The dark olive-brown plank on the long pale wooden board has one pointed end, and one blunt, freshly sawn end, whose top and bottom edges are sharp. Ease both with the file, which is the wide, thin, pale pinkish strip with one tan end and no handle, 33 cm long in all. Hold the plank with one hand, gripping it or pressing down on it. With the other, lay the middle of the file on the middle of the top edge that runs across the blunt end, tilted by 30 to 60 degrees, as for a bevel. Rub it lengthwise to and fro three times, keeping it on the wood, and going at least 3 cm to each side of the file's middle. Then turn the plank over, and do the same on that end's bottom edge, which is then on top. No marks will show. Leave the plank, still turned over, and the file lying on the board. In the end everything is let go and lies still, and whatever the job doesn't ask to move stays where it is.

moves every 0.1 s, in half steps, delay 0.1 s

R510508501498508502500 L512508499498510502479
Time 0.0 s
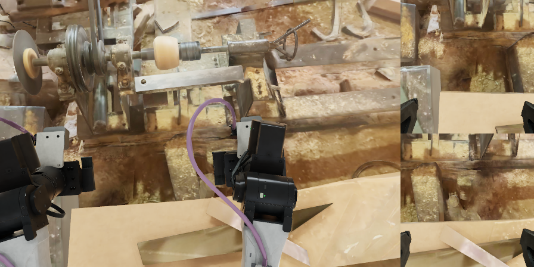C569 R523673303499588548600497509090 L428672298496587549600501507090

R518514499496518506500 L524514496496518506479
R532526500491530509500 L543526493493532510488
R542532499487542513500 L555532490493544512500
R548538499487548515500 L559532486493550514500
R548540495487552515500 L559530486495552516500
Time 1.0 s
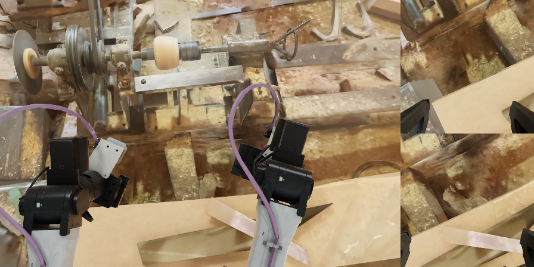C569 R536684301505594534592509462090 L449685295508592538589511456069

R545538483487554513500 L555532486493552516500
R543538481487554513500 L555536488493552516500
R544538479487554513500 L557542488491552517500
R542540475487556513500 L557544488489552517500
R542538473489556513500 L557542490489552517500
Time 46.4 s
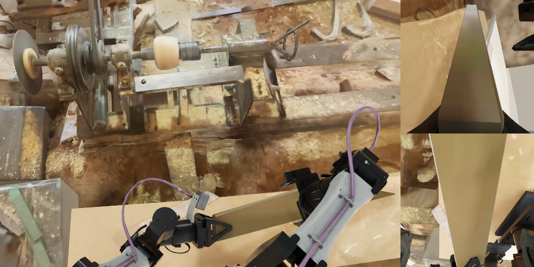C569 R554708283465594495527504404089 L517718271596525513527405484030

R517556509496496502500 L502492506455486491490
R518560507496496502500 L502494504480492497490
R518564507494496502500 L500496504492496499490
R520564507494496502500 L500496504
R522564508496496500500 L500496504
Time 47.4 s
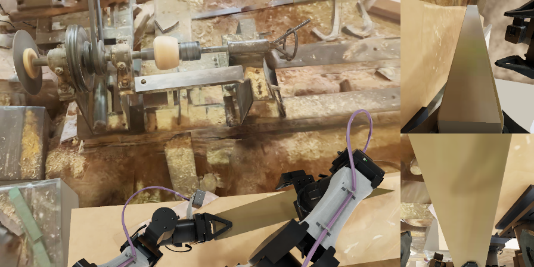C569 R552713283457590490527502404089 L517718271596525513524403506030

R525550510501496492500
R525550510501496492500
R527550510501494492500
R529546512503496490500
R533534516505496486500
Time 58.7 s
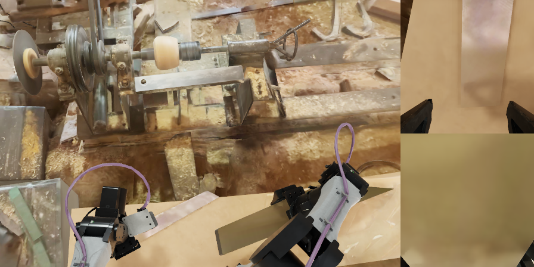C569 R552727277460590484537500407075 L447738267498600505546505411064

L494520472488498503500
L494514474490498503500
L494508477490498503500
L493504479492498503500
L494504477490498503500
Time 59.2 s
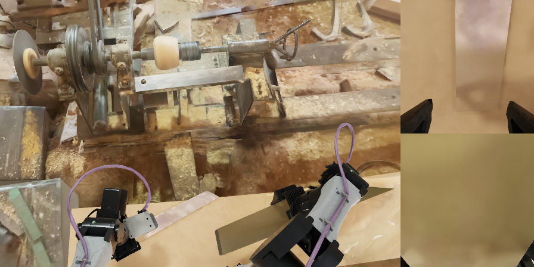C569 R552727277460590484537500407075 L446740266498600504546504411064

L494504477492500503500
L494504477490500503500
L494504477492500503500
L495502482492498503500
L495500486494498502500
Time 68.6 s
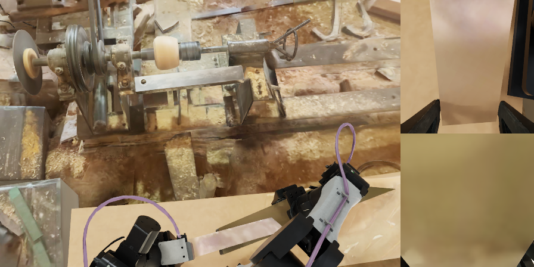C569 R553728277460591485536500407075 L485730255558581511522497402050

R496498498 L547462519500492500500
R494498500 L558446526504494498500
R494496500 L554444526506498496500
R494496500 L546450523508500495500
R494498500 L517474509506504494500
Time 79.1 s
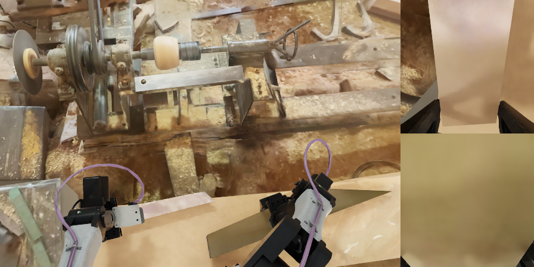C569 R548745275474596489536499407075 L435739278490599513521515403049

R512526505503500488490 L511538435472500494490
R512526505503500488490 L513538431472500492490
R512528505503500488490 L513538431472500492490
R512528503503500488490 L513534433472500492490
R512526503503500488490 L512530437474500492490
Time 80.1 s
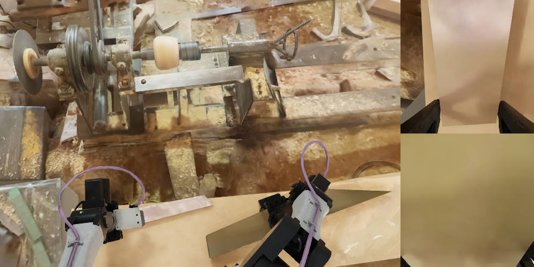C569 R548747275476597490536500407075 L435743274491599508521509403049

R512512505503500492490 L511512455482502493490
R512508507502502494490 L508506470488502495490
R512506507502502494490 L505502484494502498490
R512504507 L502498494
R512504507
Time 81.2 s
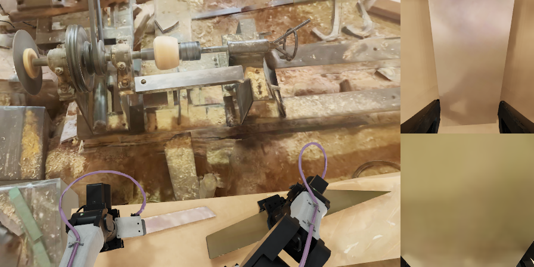C569 R548748275477597490536499407075 L436745268493600500521501402049

R502502502500500500516 L500492504500500500516
R502484496496500502514 L498474506500500502512
R495466488494496506500 L493458510
R495440484491492507500 L491434517
R493420481491490509500 L491420517
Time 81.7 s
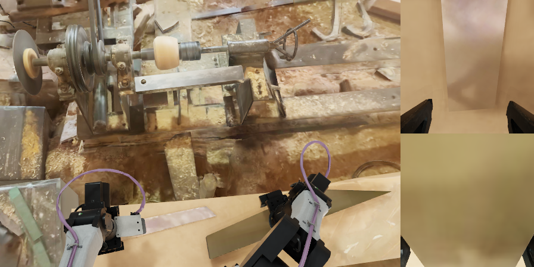C569 R550745277479597492533500406089 L437740270495600502521503402064

R507414490496492506500 L491418509
R516416499500492504500 L490420503494498504500
R507446492498492506500 L493448491492498503500
R493472483493490508500 L493474487490500503500
R480492475491488509500 L495492486490500503500
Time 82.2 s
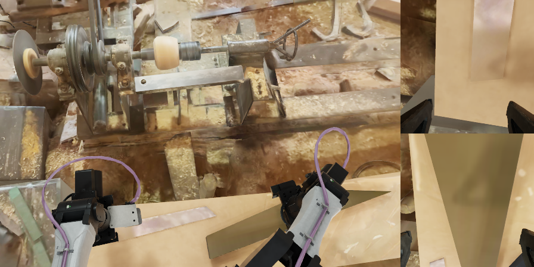C569 R555732281482598496531502405089 L436727273495600502521504402064

R480496475491488509500 L493496491494500504500
R483498479493488508500 L492496499
R485498481493488508500 L492496503
R489498485496488506500 L492496503
R491500489498490506500 L492498503
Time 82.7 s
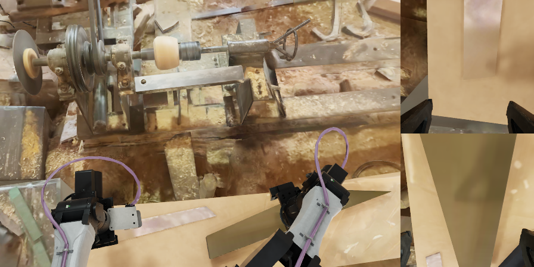C569 R553731279480598493534500406089 L437726272495600500521501402064

R494500494498494504500 L492500499
R498500496 L494502500
L496500500
hold
hold
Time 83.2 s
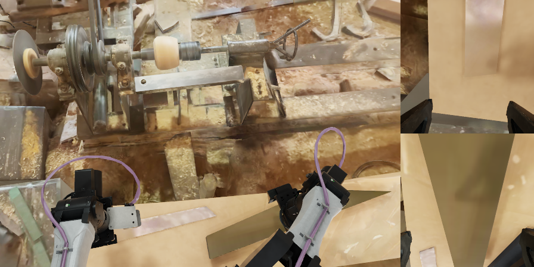C569 R552731278478597491537500407089 L436726272493600500521501402064

hold
hold
hold
hold
hold
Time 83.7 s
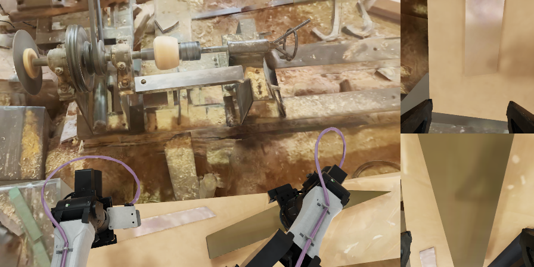C569 R552731278478597491537500407089 L436726272493600500521501402064

hold
hold
hold
hold
hold
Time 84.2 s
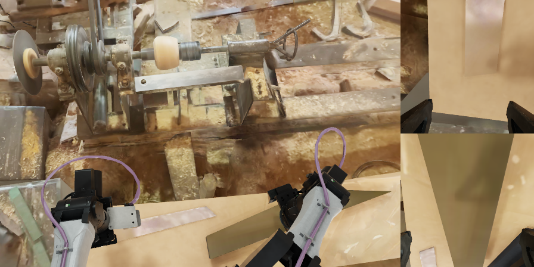C569 R552731278478597491537500407089 L436726272493600500521501402064

hold
hold
hold
hold
hold
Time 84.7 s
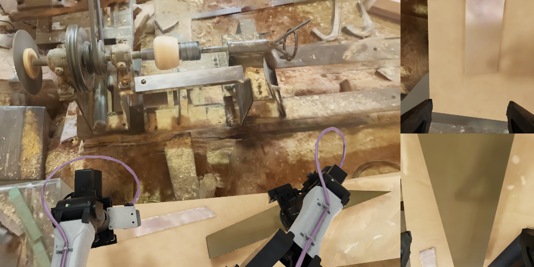C569 R553731278478597491537500407089 L436726272493600500521501402064

done
